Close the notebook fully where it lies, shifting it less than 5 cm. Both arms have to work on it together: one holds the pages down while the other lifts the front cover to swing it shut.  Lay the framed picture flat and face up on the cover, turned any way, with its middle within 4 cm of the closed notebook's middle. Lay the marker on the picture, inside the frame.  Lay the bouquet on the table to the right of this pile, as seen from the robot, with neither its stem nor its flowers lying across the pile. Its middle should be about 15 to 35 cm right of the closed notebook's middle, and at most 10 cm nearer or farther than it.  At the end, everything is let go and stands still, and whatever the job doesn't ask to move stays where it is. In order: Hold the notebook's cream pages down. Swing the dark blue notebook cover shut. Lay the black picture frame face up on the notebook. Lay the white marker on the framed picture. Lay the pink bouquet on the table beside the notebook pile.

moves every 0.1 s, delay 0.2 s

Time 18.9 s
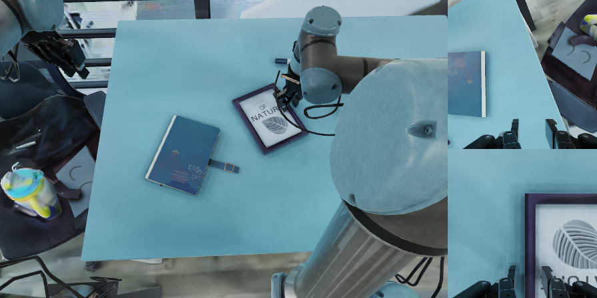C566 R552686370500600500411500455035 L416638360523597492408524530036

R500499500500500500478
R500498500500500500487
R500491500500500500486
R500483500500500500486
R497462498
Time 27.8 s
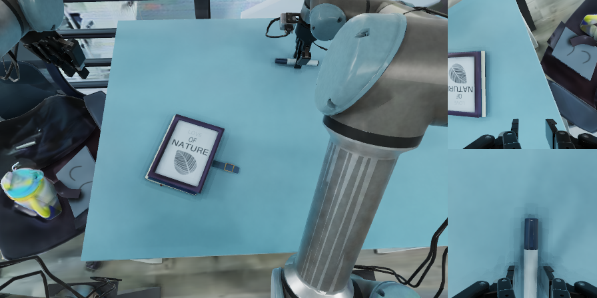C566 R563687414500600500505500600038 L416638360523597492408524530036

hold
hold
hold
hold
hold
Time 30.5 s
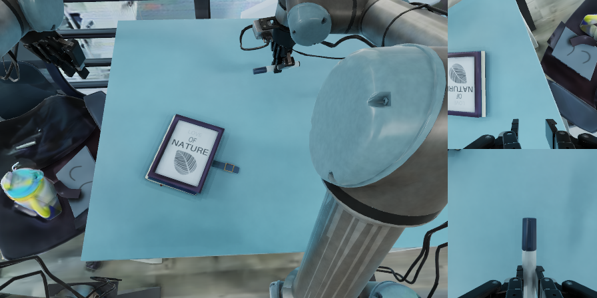C566 R539669391500600499475501597017 L416638360523597492408524530036

R423498423500471500490
R423498423500471500490
R423498423500471500490
R423498424500471500490
R423498424501470500490
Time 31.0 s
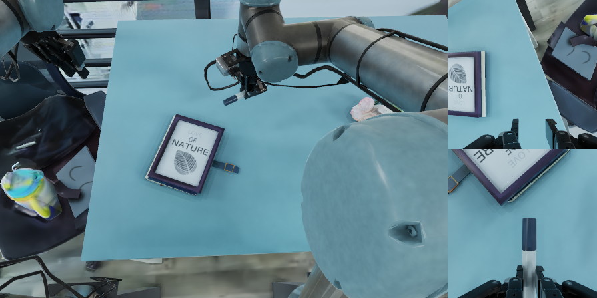C566 R515669368500600499447501585017 L416638360523597492408524530036

R423498423501470500490
R424498425501471500490
R426498427501472500490
R439507439500477500490
R452516451500482500490
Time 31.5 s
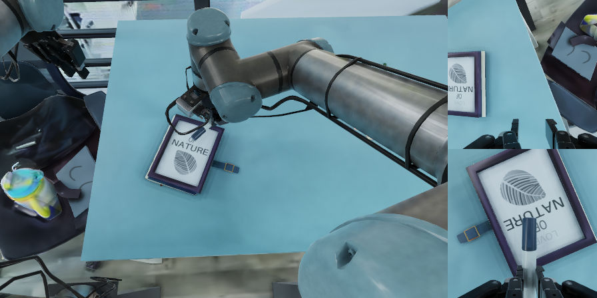C566 R492669345500600499424500565017 L416638360523597492408524530036

R468521468500488500490
R481523480500493500490
R490518489500496500490
R495512495
R497506497
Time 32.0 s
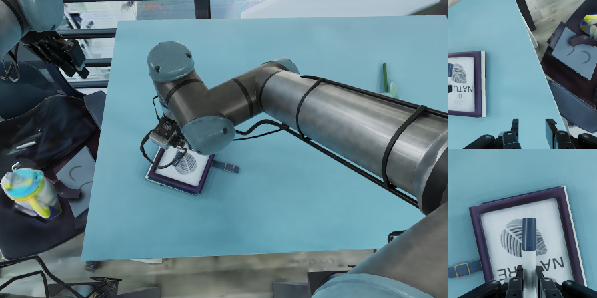C566 R479673331500600499414500551017 L416638360523597492408524530036

R499503499
hold
hold
hold
hold
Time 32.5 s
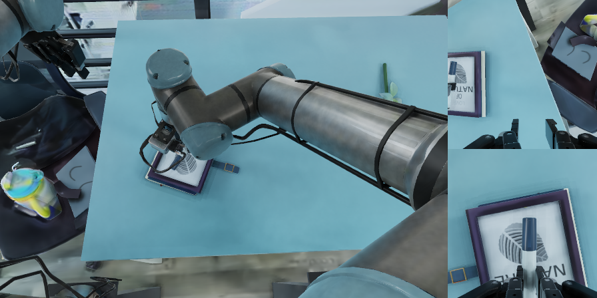C566 R478676331500600499413500550017 L416638360523597492408524530036

R499507500
R499514500
R499516500
R500516500
R500512500500500500519
R500508500500500500519
R500504500500500500519
R500502500500500500519
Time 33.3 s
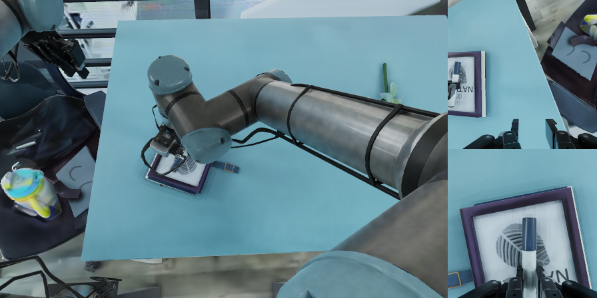C566 R477680331500600499413500550017 L416638360523597492408524530036

R500501500500500500514
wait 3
R500490500
R500480500
R512463506
R523447513501499500500
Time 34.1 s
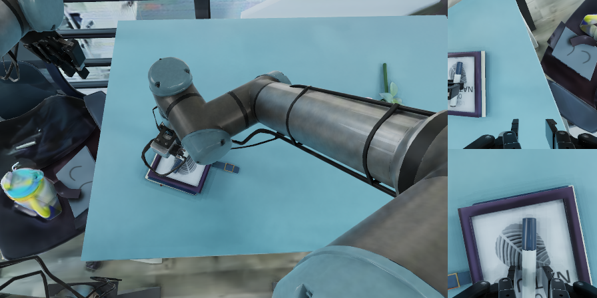C566 R478680330500600499413501550036 L416638360523597492408524530036

R547455526501497500500
R566466536501496500500
R582480543500495500500
R591490547500495500500
R596496549500495500500
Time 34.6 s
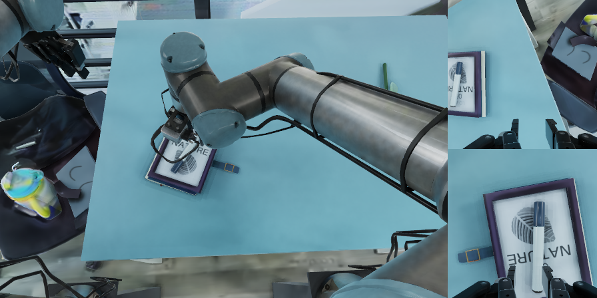C566 R487669336500600500412500548036 L416638360523597492408524530036

R599499550500495500500
R600500550500495500500
R600501551500494500500
R600501551500494500500
R600501551500494500500
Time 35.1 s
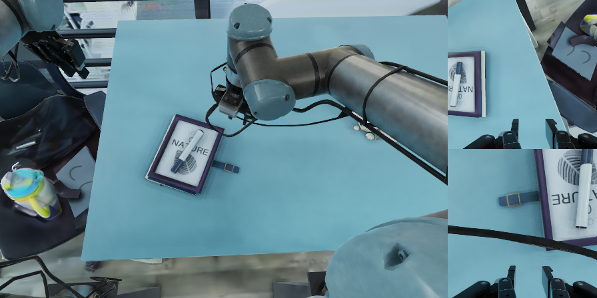C566 R515668350500600499410501543036 L416638360523597492408524530036

R601501552501494500500
R601501552501495500500
R601501551500495500500
R601501552500495500500
R601502552500494500500
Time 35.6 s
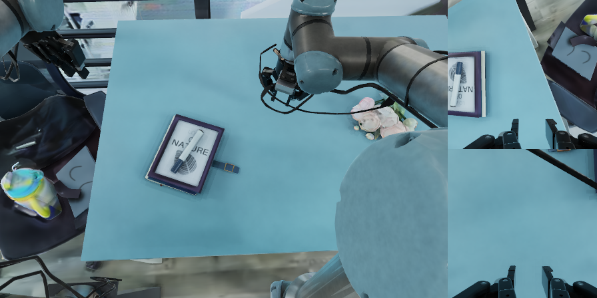C566 R545669366500600499407500537036 L416638360523597492408524530036

R601502551500494500500
R601502551500494500500
R601502551500494500500
R601502551500495500500
R601502551500495500500
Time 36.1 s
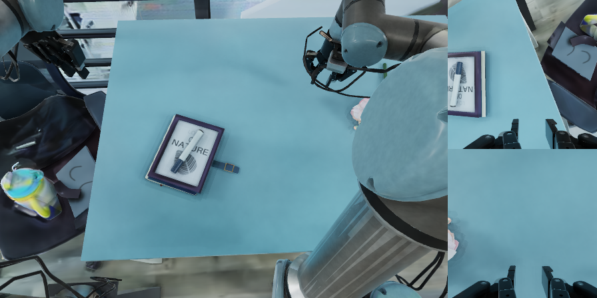C566 R575669382500600500405500531036 L416638360523597492408524530036

R601502551500495500500
R601502551500494500500
R600502550500494500500
R600502550500494500500
R592505546500496500500
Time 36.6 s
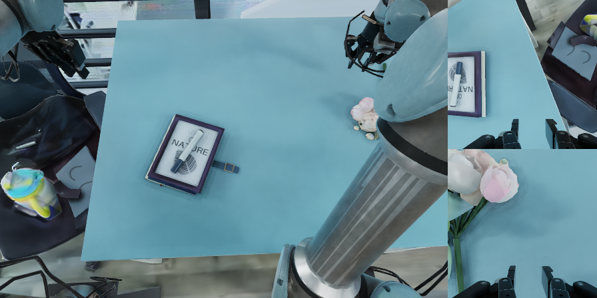C566 R604670397500600499403500526036 L416638360523597492408524530036

R585507542500497500500
R567508533
R552508525
R534506516
R520504509
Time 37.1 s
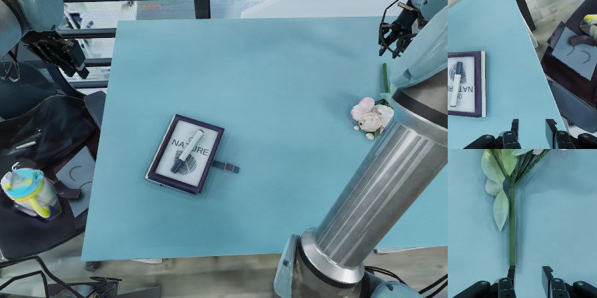C566 R630672411500600500402500522036 L416638360523597492408524530036

R511502505
R506501502
R503500501
R502500500
hold
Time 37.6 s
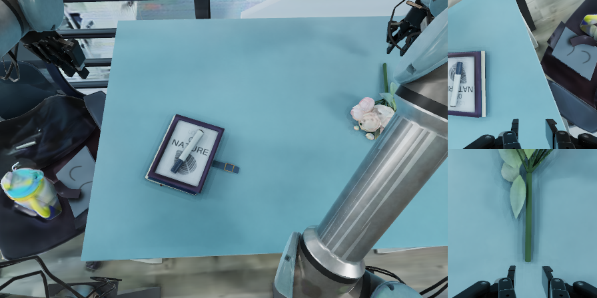C566 R637673414500600500402500521036 L416638360523597492408524530036

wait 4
R499503496
R498507492
R495516482
R493523473
R492527469
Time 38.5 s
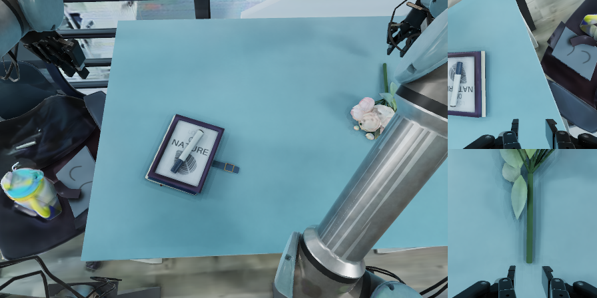C566 R637674413500600499402500521036 L416638360523597492408524530036

R492531468
R493528472
R494525476
R496520484
R498515490
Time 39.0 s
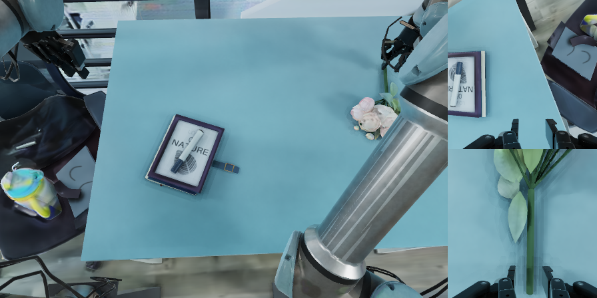C566 R635683405500600499402500521036 L416638360523597492408524530036

R499509495
R499505497
R500502499
hold
hold
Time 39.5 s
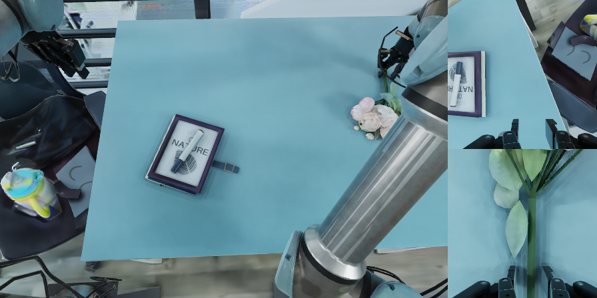C566 R634687401500600499402500521036 L416638360523597492408524530036

hold
R500500500500500500464
R500500499500500500464
R500500500500500500464
R500499500
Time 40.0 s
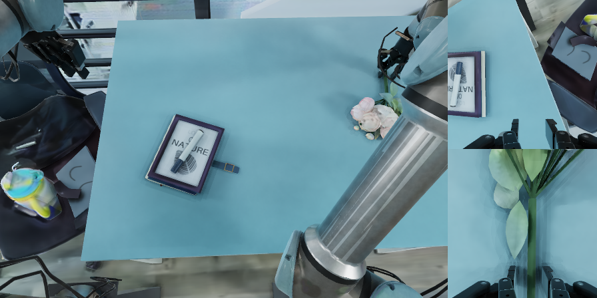C566 R634687401500600499402500521036 L416638360523597492408524530036

R500499500500500500477
R500499500500500500490
R500491500500500500490
R500483500500500500491
R494463497
R488446495501499500491
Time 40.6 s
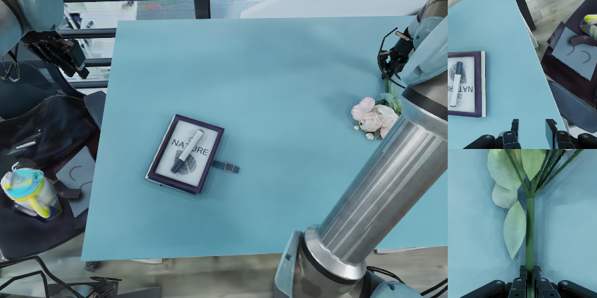C566 R634687401500600499402500521010 L416638360523597492408524530036

R464450484500494500490
R442460474500490500490
R422475465500487500490
R410487459500485500490
R404493456500485500490
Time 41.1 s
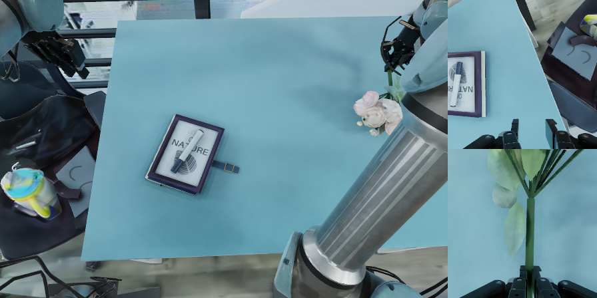C566 R627675398500600499402500518010 L416638360523597492408524530036

R401497454500484500491
R400499453500484500491
R399500452500484500491
R399500452501484500490
R399500452501484500491
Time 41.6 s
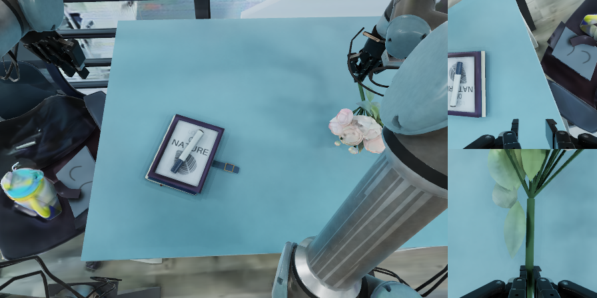C566 R599672385500600499400500502010 L416638360523597492408524530036

R399500452501484500491
R399500452500484500491
R400500452500484500491
R400500453500485500491
R410506457500486500491
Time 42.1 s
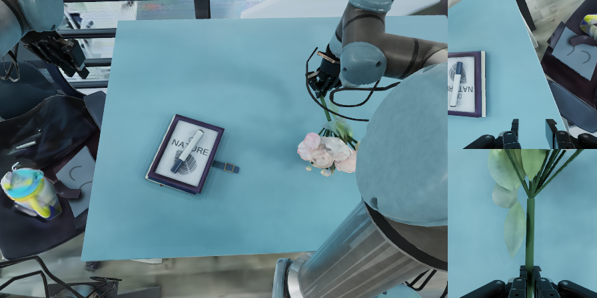C566 R568672371500600500401500485010 L416638360523597492408524530036

R420513462500487500491
R443527472500491500491
R462538481500494500491
R478540489500497500491
R488539494
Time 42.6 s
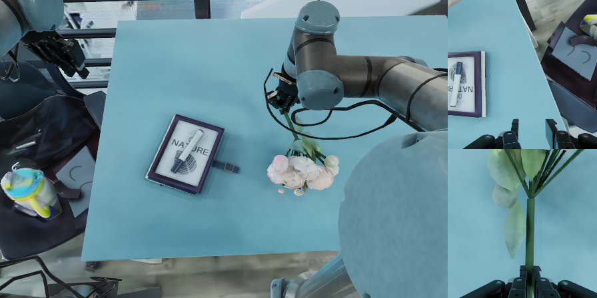C566 R543675359500600500404500472009 L416638360523597492408524530036

R494531497
R497524498
R498516499500500500521
R499510499500500500521
R499506499500500500521
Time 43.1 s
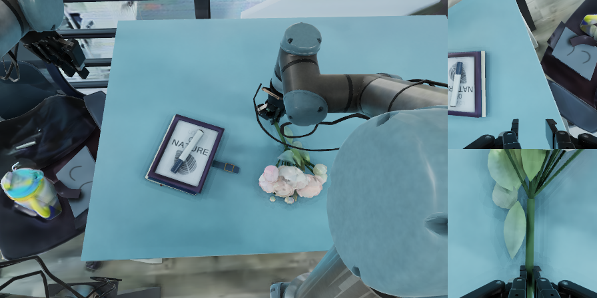C566 R539685357500600500405500470009 L416638360523597492408524530036

R499503499500500500521
R499502499500500500512
hold
hold
hold
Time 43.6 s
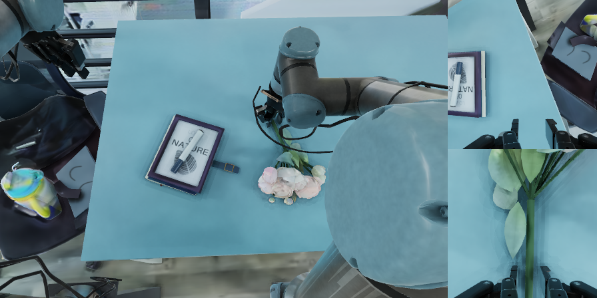C566 R539687357500600500405500470030 L416638360523597492408524530036

hold
R500490500
R500480500
R501454501
R501431502
R509412504
R517401506
R525403507
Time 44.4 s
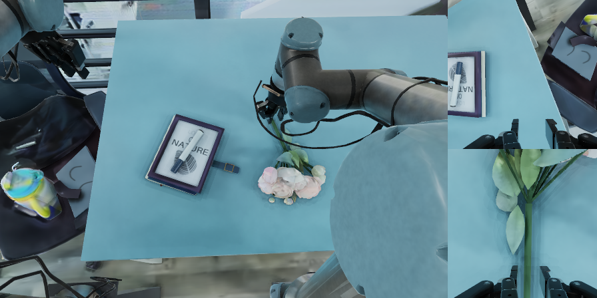C566 R539679357500600499405500470030 L416638360523597492408524530036

R530408508
R528427507
R524443506
R516462504
R510477503
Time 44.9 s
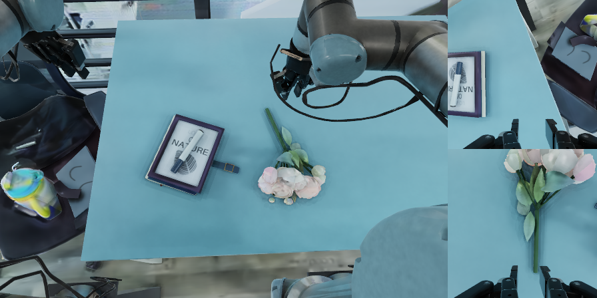C566 R545652359500600499405500470030 L416638360523597492408524530036

R506486502
R503492501
R502495501
R502496501
R501497501
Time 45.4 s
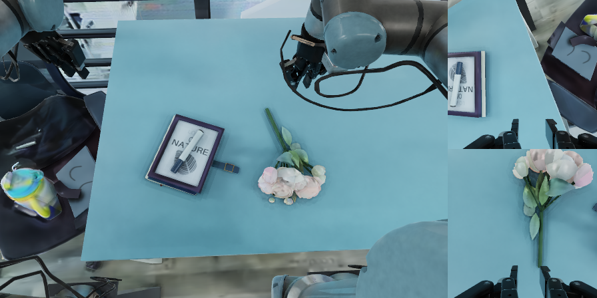C566 R548645360500600499405500470030 L416638360523597492408524530036

R501498500
hold
hold
hold
hold
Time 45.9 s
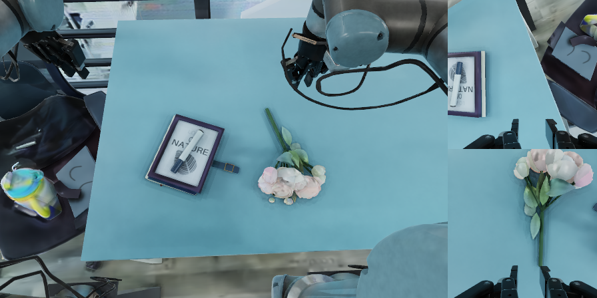C566 R549644360500600500405500470030 L416638360523597492408524530036

hold
hold
hold
hold
hold
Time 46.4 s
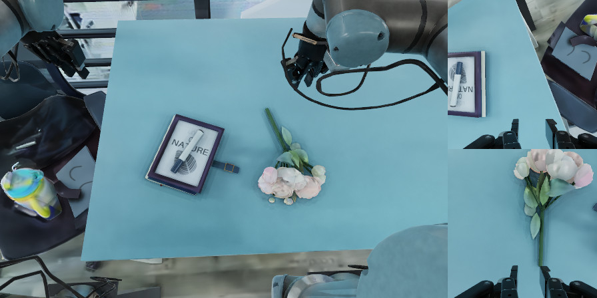C566 R549644360500600500405500470030 L416638360523597492408524530036

hold
hold
hold
hold
hold
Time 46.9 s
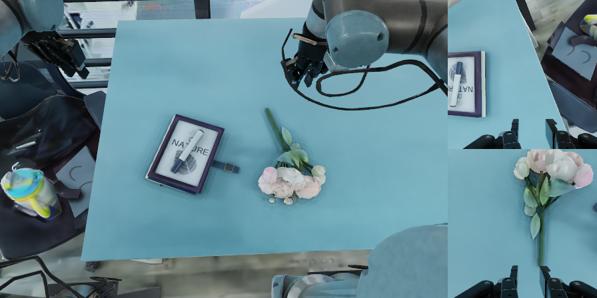C566 R549645360500600500405500470030 L416638360523597492408524530036

hold
hold
hold
hold
hold
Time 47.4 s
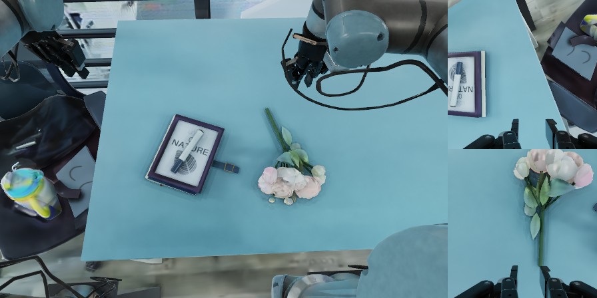C566 R549645360500600500405500470030 L416638360523597492408524530036

done
